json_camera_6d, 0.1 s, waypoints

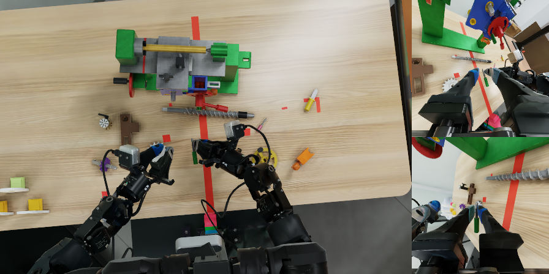R -24 14 1386, -77 -40 49, 58 -15 80, 4. L -97 28 1315, 53 -71 46, 79 21 -58, 26. Camera 1470, 0 -8 -100
{"right": {"position": [-0.024, 0.014, 1.386], "rotation": [0.245, -0.905, -0.347, 0.584, -0.148, 0.798], "gripper": 0.004}, "left": {"position": [-0.097, 0.028, 1.315], "rotation": [-0.309, -0.675, -0.670, 0.787, 0.214, -0.579], "gripper": 0.026}}

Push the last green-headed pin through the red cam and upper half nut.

{"right": {"position": [-0.004, -0.028, 1.377], "rotation": [0.384, -0.878, -0.284, 0.533, -0.040, 0.845], "gripper": 0.000}, "left": {"position": [-0.066, 0.024, 1.333], "rotation": [-0.429, -0.718, -0.549, 0.721, 0.094, -0.686], "gripper": 0.027}}
